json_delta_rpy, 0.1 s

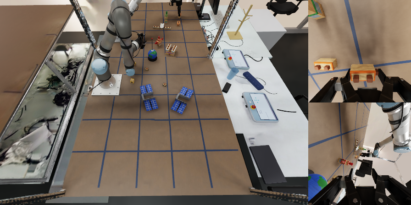R 342 49 191, 43 88 -20, -14 29 95, 55. L 773 732 54, 20 -8 -98, 19 98 -4, 75. Camera 434 -1131 991, -1 49 -87, 100 -1 -1

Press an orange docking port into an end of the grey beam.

{"left": {"position": {"x": -0.2, "y": -0.5, "z": 0.4}, "rotation": {"roll": 0.0, "pitch": 0.1, "yaw": 0.1}, "grip": 0.40}}
